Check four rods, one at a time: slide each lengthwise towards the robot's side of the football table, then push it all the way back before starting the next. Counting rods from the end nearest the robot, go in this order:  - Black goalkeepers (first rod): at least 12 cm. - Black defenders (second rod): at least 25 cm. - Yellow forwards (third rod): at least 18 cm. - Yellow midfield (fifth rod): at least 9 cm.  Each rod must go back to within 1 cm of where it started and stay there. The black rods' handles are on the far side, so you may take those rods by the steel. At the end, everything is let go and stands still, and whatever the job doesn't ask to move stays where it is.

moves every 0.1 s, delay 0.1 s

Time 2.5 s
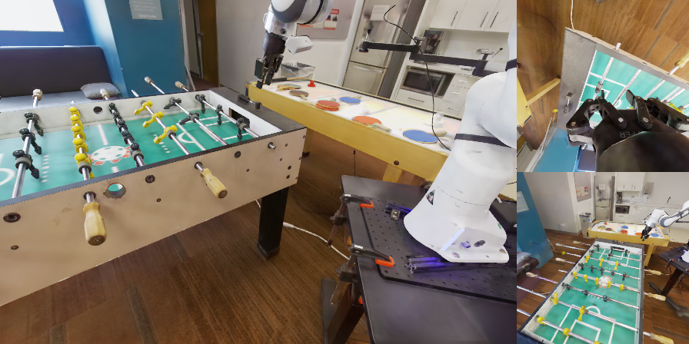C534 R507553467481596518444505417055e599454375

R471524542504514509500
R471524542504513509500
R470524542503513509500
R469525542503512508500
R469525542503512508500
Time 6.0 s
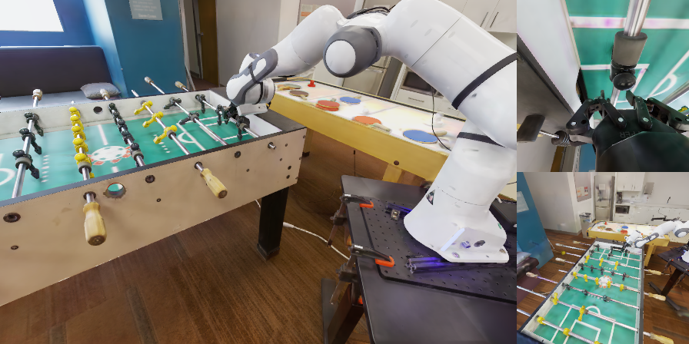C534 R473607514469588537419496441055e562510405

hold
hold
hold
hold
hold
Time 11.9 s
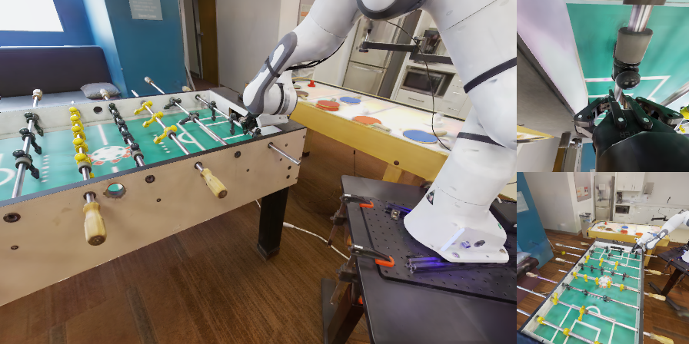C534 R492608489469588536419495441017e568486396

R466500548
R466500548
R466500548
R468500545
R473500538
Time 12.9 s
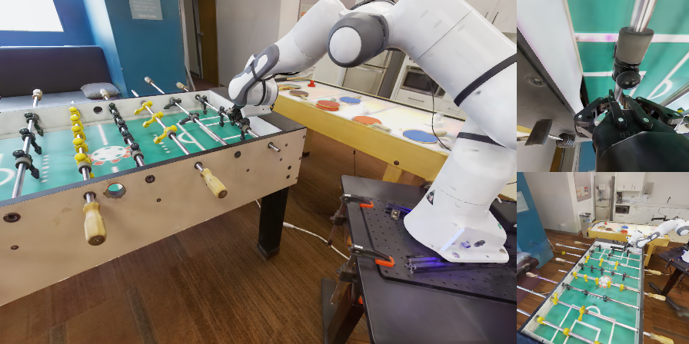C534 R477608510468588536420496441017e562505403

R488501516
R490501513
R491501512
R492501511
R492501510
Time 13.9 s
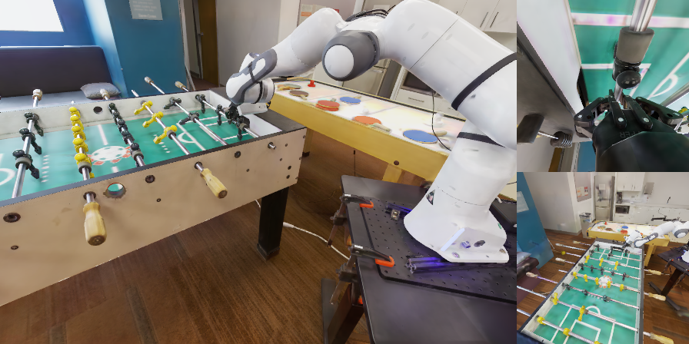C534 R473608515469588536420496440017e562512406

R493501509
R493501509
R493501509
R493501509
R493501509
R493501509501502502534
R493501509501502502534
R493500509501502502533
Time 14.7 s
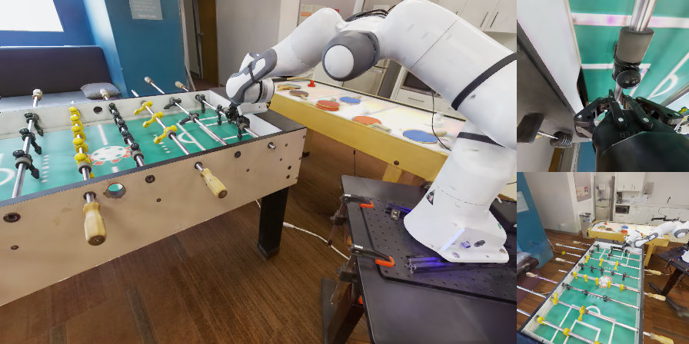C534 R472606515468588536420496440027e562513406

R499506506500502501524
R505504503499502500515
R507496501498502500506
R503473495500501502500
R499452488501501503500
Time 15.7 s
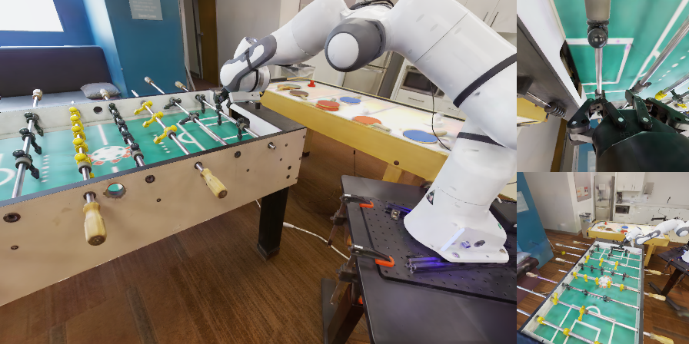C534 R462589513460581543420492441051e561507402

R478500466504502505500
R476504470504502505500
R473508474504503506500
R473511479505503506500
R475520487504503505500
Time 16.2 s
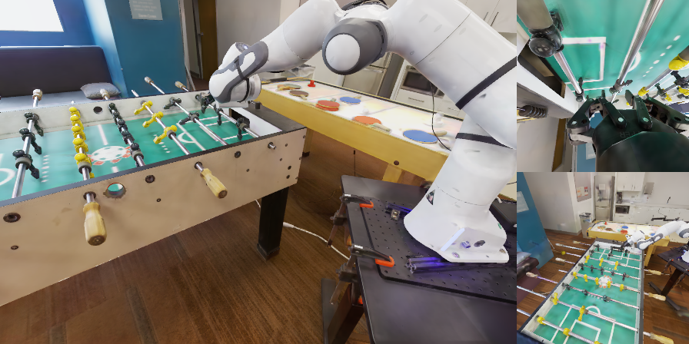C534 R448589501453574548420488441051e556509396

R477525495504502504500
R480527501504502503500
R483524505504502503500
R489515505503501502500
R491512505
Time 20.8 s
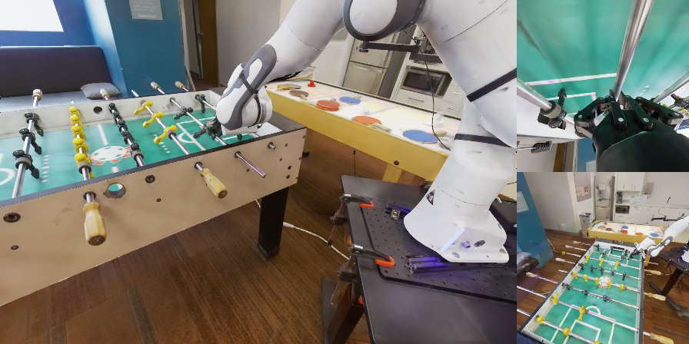C534 R463606465461584537419487443017e557490383

R528499459493497495490
R524499465494498496490
R522499468495498497490
R520499471495498497490
R518498474496498498490
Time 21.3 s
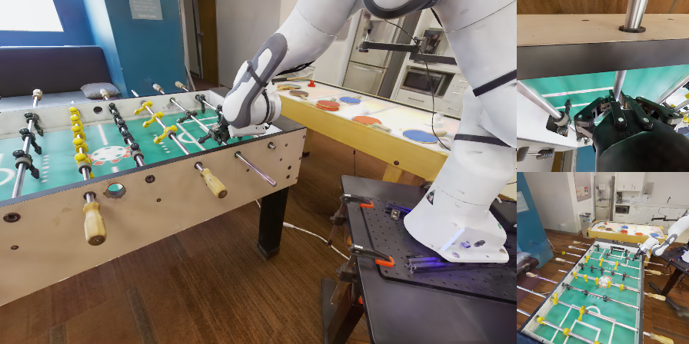C534 R470606455464588531419487443017e561483379

R516498477496498498490
R514498480496498498490
R513498481497498498490
R513498482497498499490
R512498482497498499490
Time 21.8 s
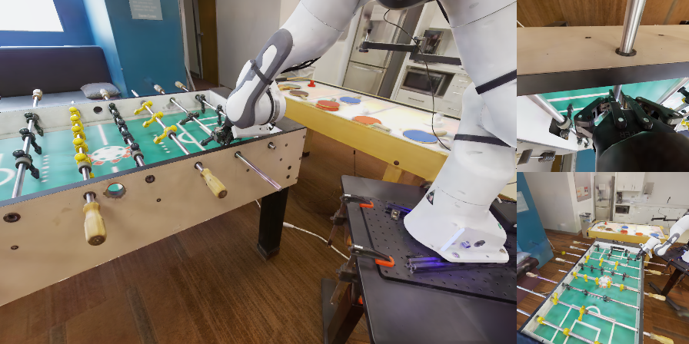C534 R474606450466589529419487443017e563480378

R510498485497498499490
R508498488
R507498490
R506498491
R506498492
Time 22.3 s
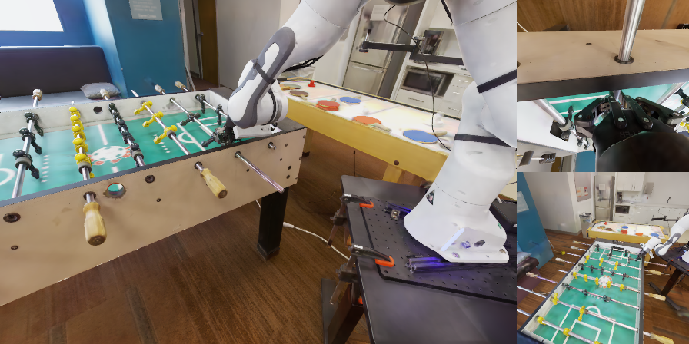C534 R475606448466590527419487443017e564478377

R505498493
R504498495
R502498497
R500498500
R499498502
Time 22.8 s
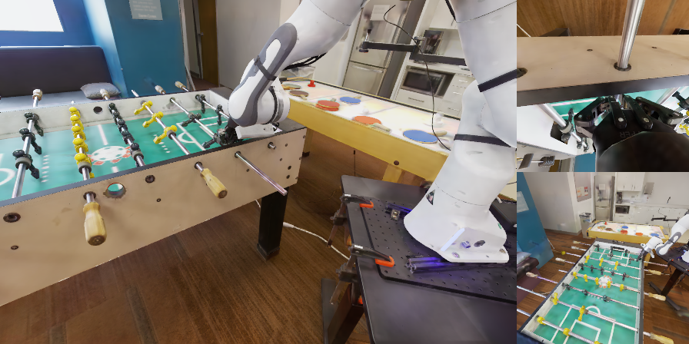C534 R477606446466591525420486442017e565477377

R498498503
R498498503
R498498503
R498498503
R498498503
R498498503
R498498503
R498498503
R498498503
R498498503
R498498503
R498498503
R498498503
R489498515503501502490
R480498527505501503490
R473498537506501504490
R466498546509502506490
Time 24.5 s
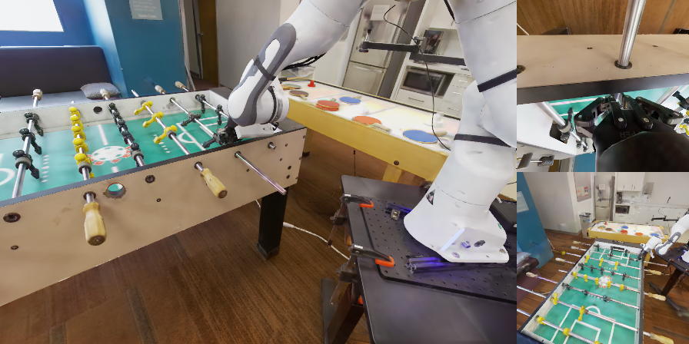C534 R475606448466590526420486442017e564478378

R462499550510502507490
R462499550512502508490
R461499551513502509490
R460499551514503509490
R461500550514503509490
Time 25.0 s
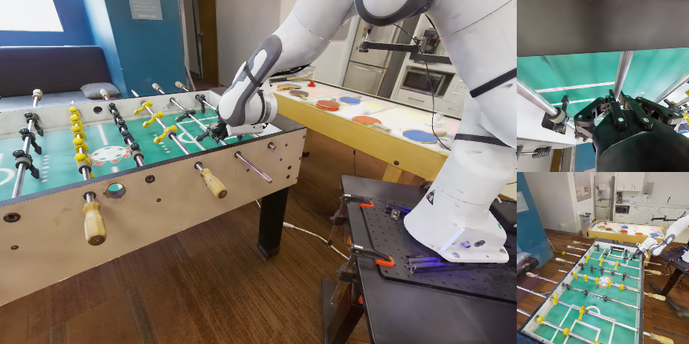C534 R464606463460585535420486442017e559488383

R460500550514503509490
R459501550514503509490
R460501548513503509490
R460502547512503509490
R460502547511503508490
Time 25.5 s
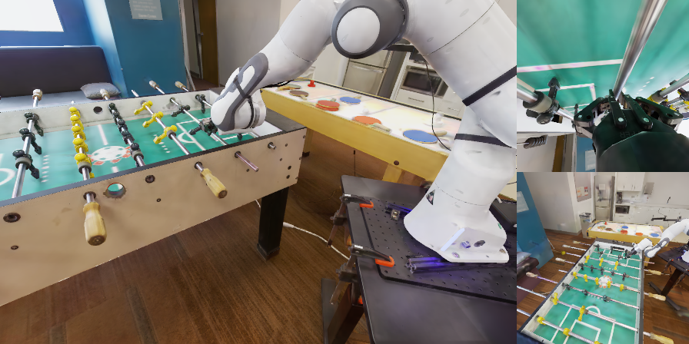C534 R454606478455577545420487442017e554502387

R461503544509502507490
R463503540508502505490
R467504534506501504490
R471504528505501503490
R475504523504500503490
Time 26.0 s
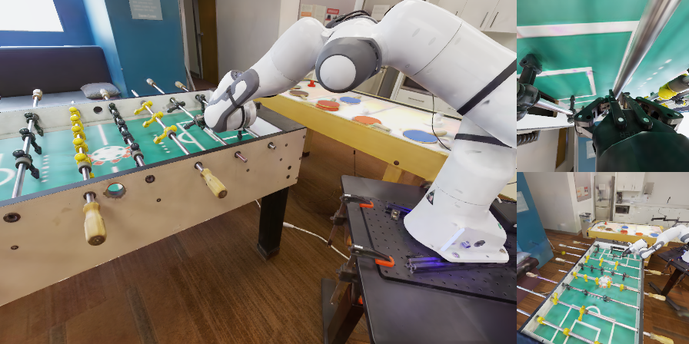C534 R445605491452572550420487442017e552516391

R478504518503500502490
R481505514503500502490
R483505511503501502490
R484505509503501502490
R485505507503501502490
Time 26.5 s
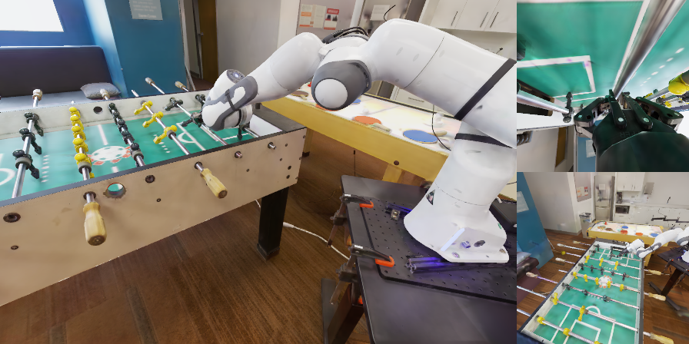C534 R441605496452572550420486442017e552524394

R486505505
R487505504
R489505502
R489505501
R491505500
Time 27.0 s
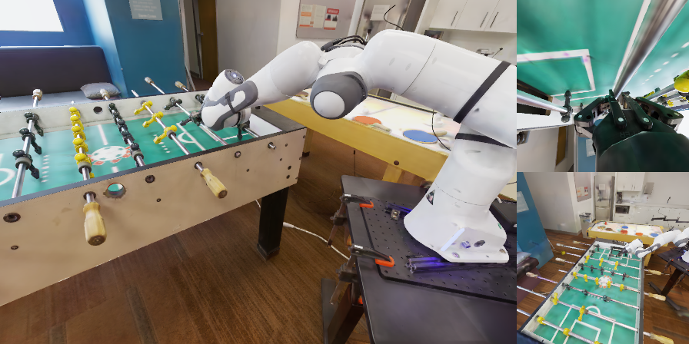C534 R439605499451571551420486442017e553529395

R491505498
R492505497
R493505497
R493505496
R493505496
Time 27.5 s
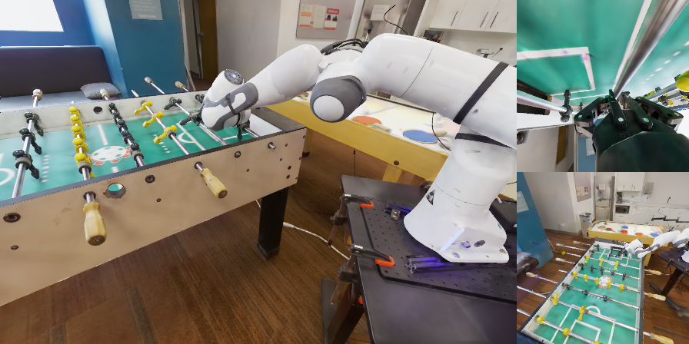C534 R438605500451570552420487442017e553532396

R494505495
R495505494
R495505493
R496505492
R496505491
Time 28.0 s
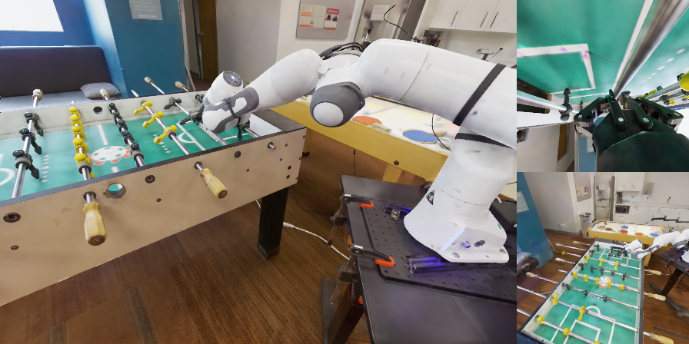C534 R438605501451569553419487442017e554534396

R497505491
R497505491
R497505491498499500540
R497505491498499500540
R497505491498499500540
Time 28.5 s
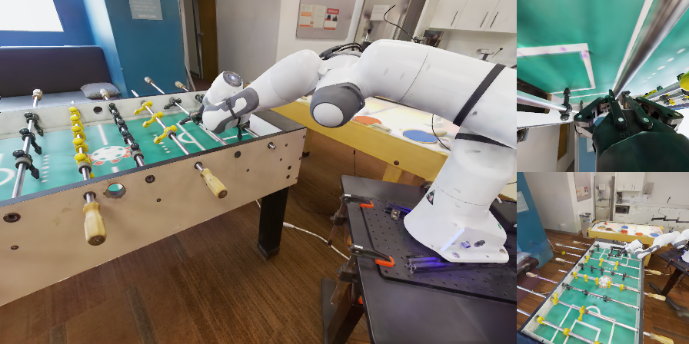C534 R437605500451569553420487442027e553534396

R501507494498500499540
R506499498498500499540
R510491501499501499532
R517470502499501499522
R523451500498501498513
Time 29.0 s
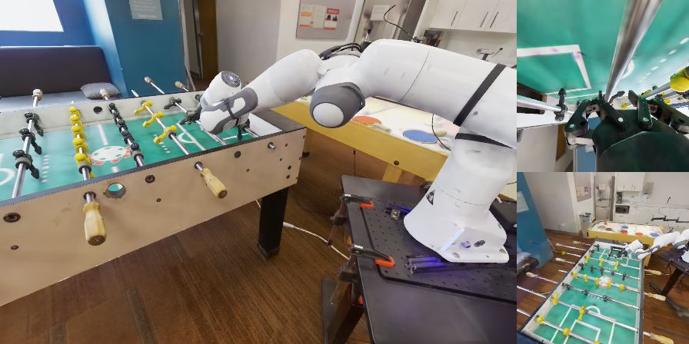C534 R435604498449568553420486441069e553532395

R530441485496500496500
R535439470494500493500
R537455453492499492500
R538474442491499491500
R539490439490499490500
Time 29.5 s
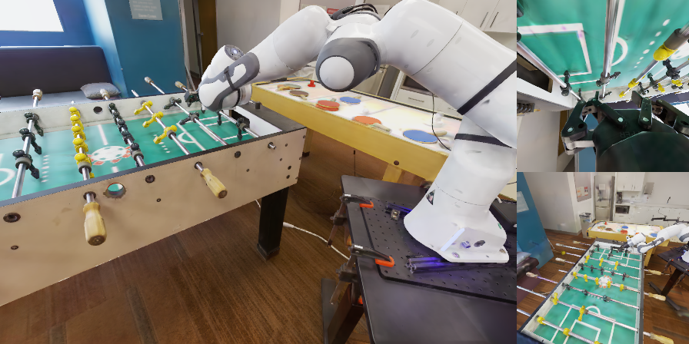C534 R439581494450569552420486442077e553509389

R540501440490499490500
R541504443491499490500
R541504447491500490500
R540503448491500490500
R539501447490500490500
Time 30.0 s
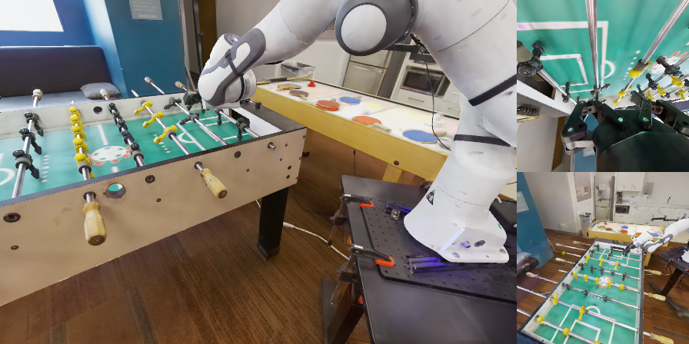C534 R444581476454576546420487441077e554493379

R537500448490501491500
R537499448490501491500
R536500448490501490500
R536500450490501490500
R536500450490501490500
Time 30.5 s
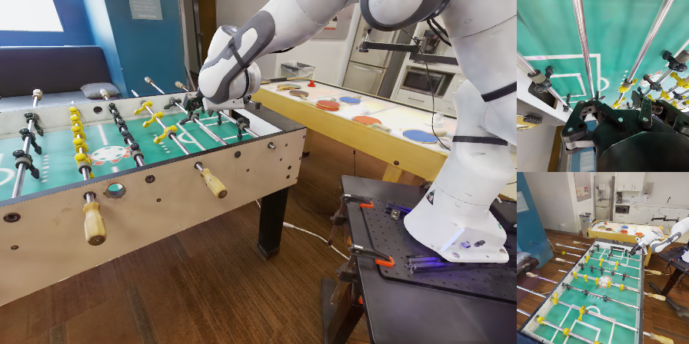C534 R449582458460583539420489441077e558483369

R536499450490501491500
R535499451490501491500
R535499450490501491500
R535498450490500491500
R534498451491500491500
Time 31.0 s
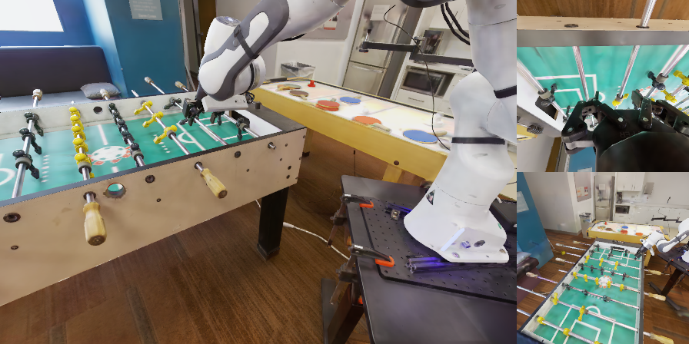C534 R455582440468590530420491441077e562476361

R534498451491500491500
R534498451491501492500
R533498451491501492500
R533498451491501492500
R533498451491501492500
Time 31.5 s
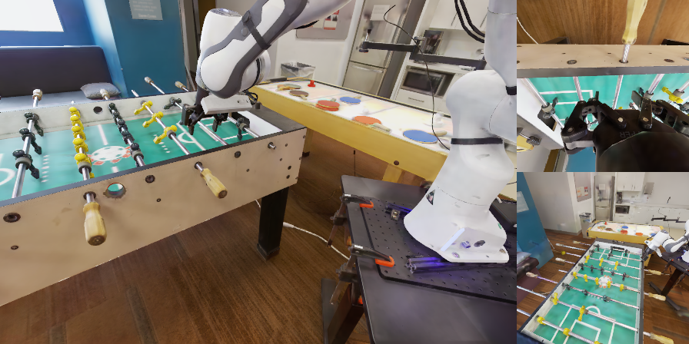C534 R460582422475594522420493441077e567470356

R533498452492501492500
R533498452492501493500
R533499452492501493500
R532500453493501494500
R532506455493501494500
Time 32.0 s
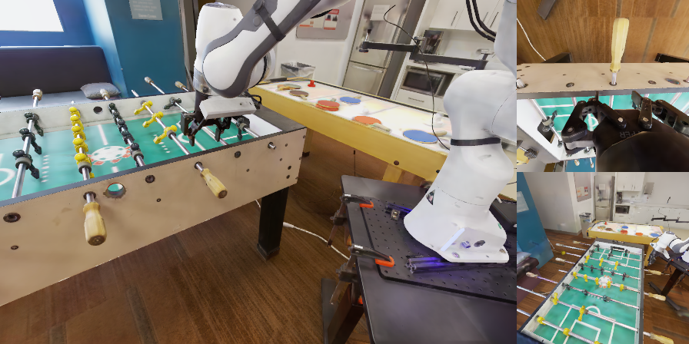C534 R465583404482597515420494441077e572466351

R532512456494501494500
R531516459494501495500
R528526465496501496500
R525532471496501497500
R521535477497501499500
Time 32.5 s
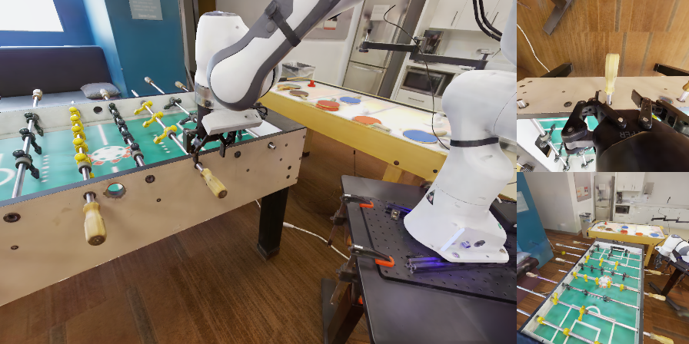C534 R472590388487599511420496440077e574465348

R516528486
R512527491
R510525495
R509524497
R509522499
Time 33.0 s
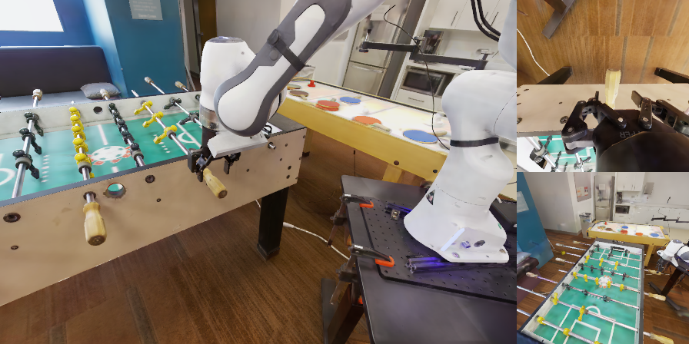C534 R474599383487599510420496440077e572467346

R508519500
R508516500
R507513500
R507512500
R507512500
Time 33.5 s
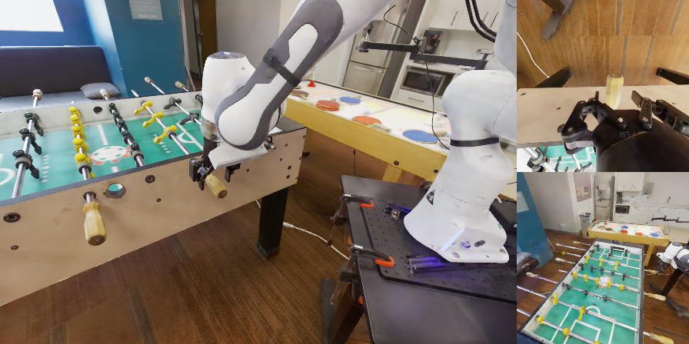C534 R475604382488599510419496441077e570469345

R507511500
R507509501
R507506501
R507504502
R506503502
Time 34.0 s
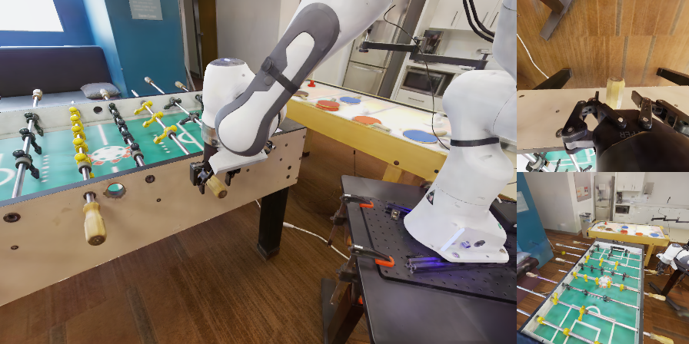C534 R475607382488599510419496441077e568470345

R506502502
R506502502
R506502502
R505501501
R504500499
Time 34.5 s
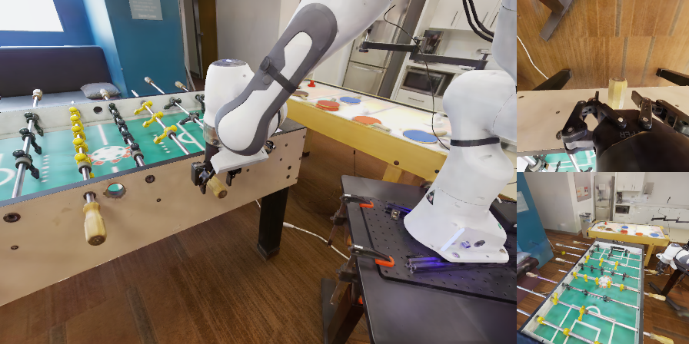C534 R476608383488599509419495442077e568470346

R502499498
R501498498
R501497498
R501497499
R501497499
R501498499
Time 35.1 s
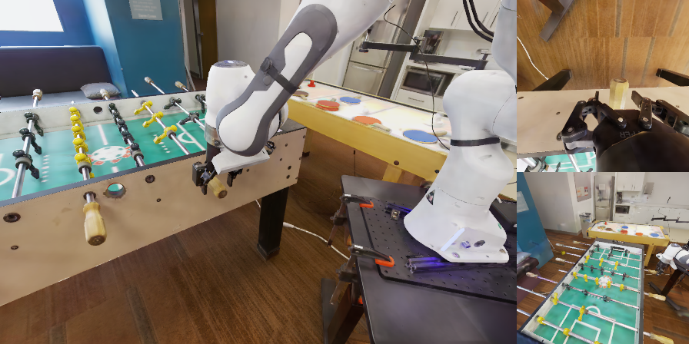C534 R476608383488599509419495441077e568470346

hold
hold
hold
hold
hold
R500500500500500499460
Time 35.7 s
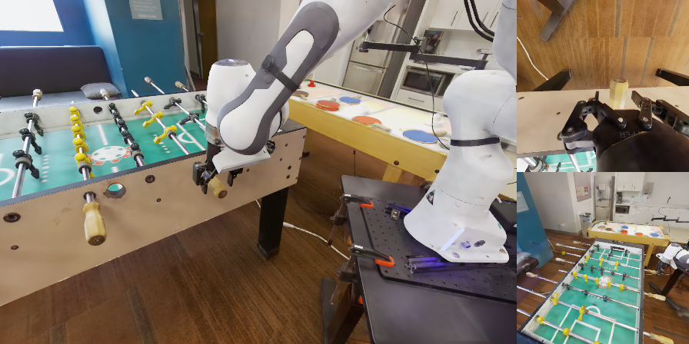C534 R477608382487599508419495442077e569470346

R500500500500500499460
R500500500500500499460
R500500500500500499460
R500500500500500499460
R500500500500500499460
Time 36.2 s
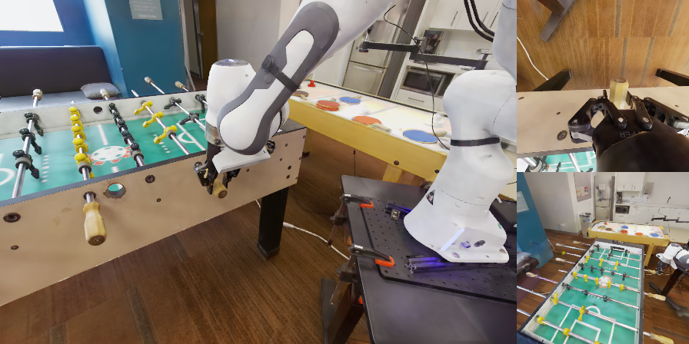C534 R476608382487599508419495441041e569469346

R511501489500500499463
R520501477500500499463
R527501466501500499463
R533501458
R535501455
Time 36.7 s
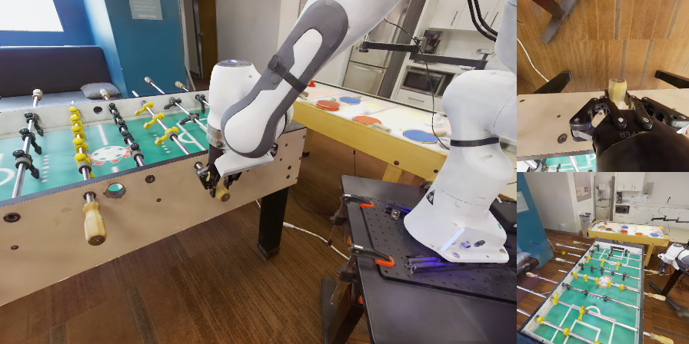C534 R480607377488599508419495441037e571468344

R535501455
R534501456
R534501457
R533501458
R533501459
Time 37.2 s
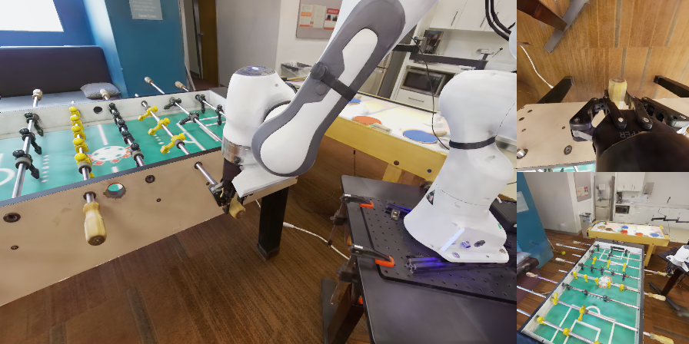C534 R491607362488599508419495441037e579463339

R531501461
R527501466
R523501472
R516501482
R513501486
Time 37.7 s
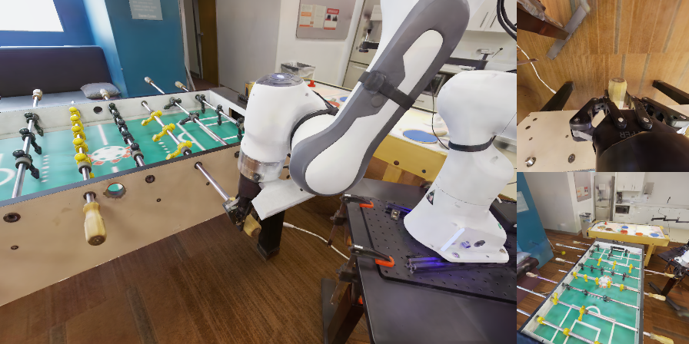C534 R501607347489599508419495441037e586460335

R511501489
R511501490
R510501491
R509501491
R509501492
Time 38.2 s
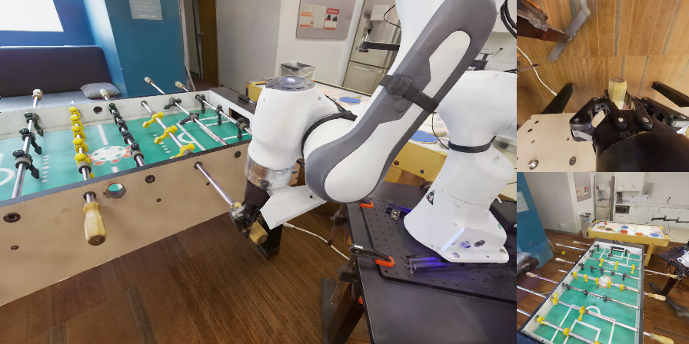C534 R504608343489599508419495441037e588459334

R509501493
R508501493
R507501495
R505501498
R503501500
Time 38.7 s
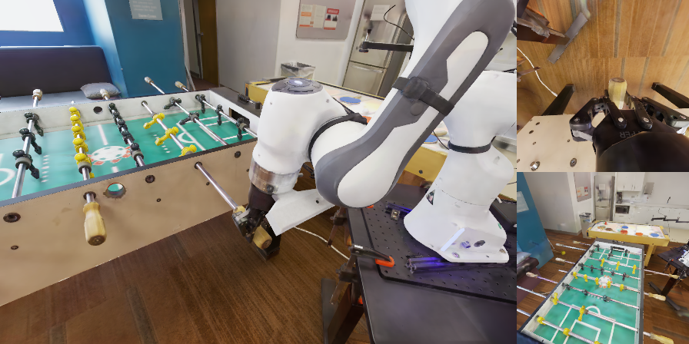C534 R505608341489599508419495441037e589459334

R503501501
R502501501
R502501501
R502501501
R502501501
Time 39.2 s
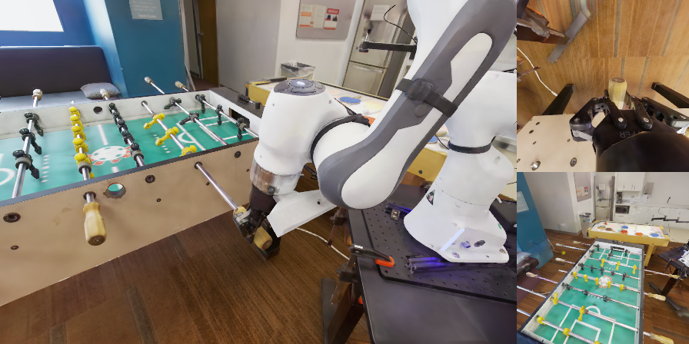C534 R506608341488599509419495441037e590458333

R502501502
R502501502
R502501502
R502501502
R493501514
R484501526
R476501538
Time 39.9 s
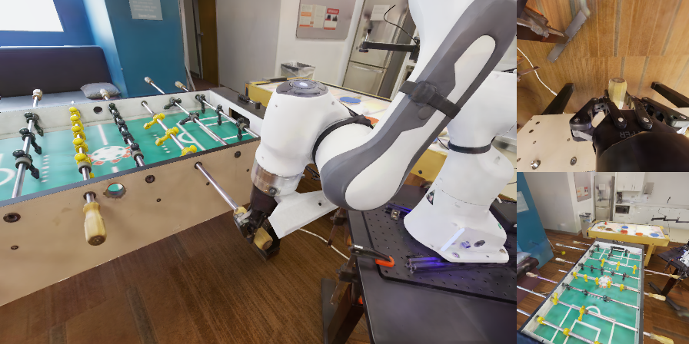C534 R506607341487599509419495441037e589459333

R469501548
R465501553
R465501554
R465501553
R466501552
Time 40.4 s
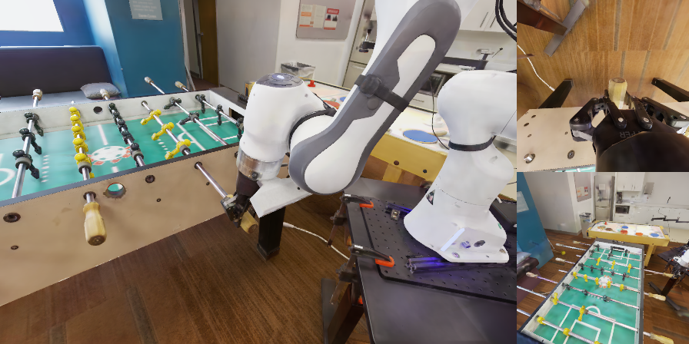C534 R495607355486599510420495441037e583461337

R466500550
R466500550
R466500550
R466500549
R468500546
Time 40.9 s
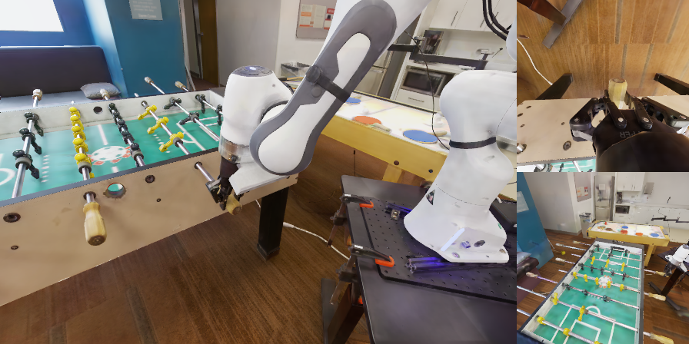C534 R485607369487599511419496441037e576465341

R473500540
R476500535
R480500530
R482500526
R485500521
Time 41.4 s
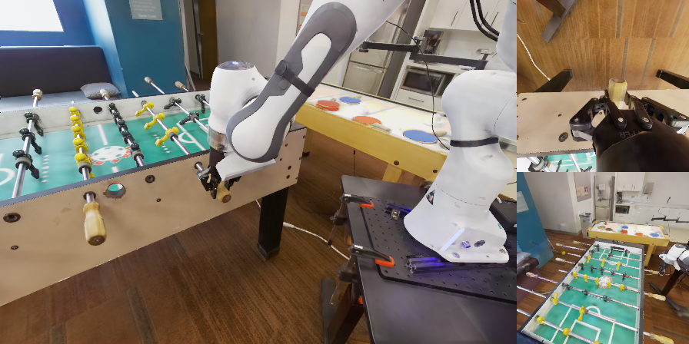C534 R479607379487599511419496441037e571468344

R487500519
R487500518
R488500518
R488500518
R488500518
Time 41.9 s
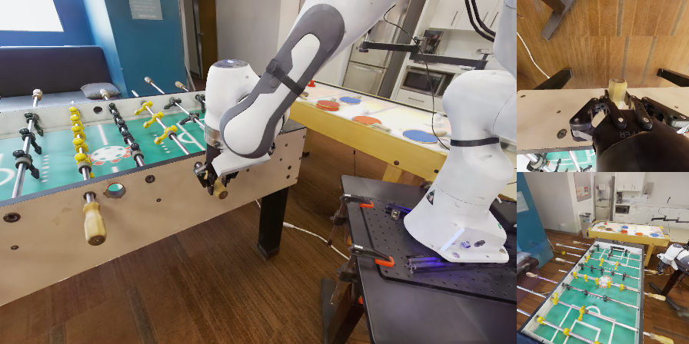C534 R477607382488599511419497441037e569469345

R488500517
R488500517
R488500517
R488500517
R488500517
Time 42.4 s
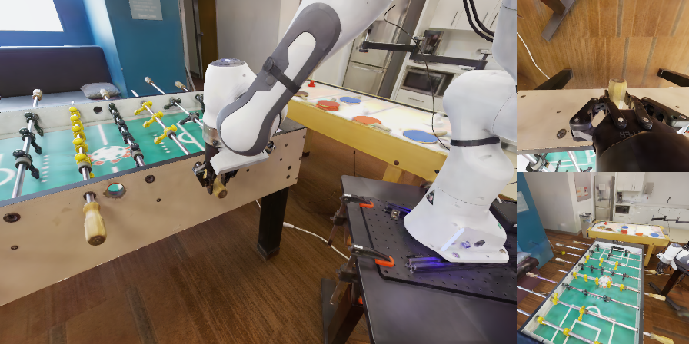C534 R476607382489599510419497441037e569470346

R488500517
R488500517
R488500517
R488500517
R488500517
R488500517499501501540
R488500517499501501540
R488500517499501501540
R487500511498500501532
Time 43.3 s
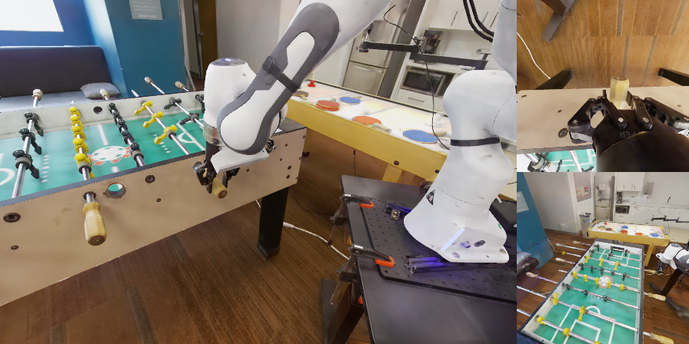C534 R476607386489599511418497442055e568470347

R489493501498499501522
R493487492498499500513
R498467483
R502449478499499501500
R492441467498500502500
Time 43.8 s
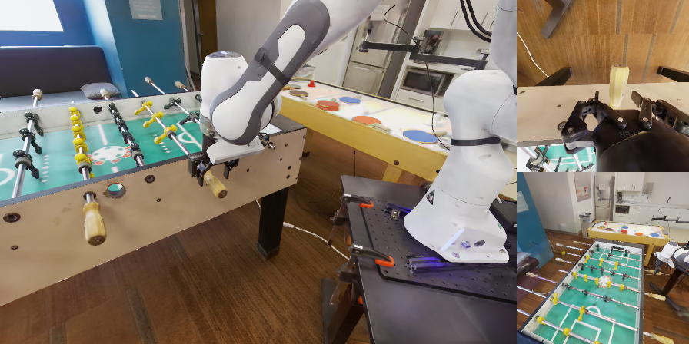C534 R473603387488599510419496442078e568470348

R482440457497501503500
R474458456497501503500
R469475460498501503500
R467490466500502503500
R465499468500502502500
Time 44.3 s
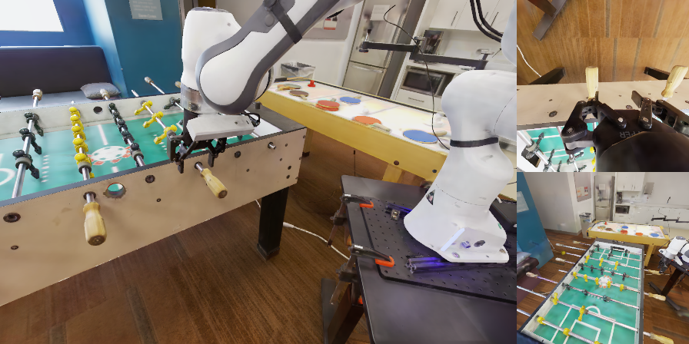C534 R462586373482598505420489441078e574466345

R461503469500502503500
R459505468499502503500
R457505467498502503500
R456504467498502503500
R455503468497503503500
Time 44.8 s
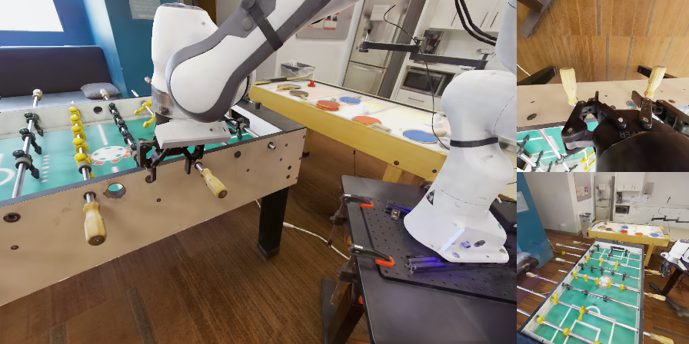C534 R449586363478597505421485440078e568471342

R455503468497503504500
R454503468497503504500
R455504468497502503500
R455507468497502503500
R454510468497502503500
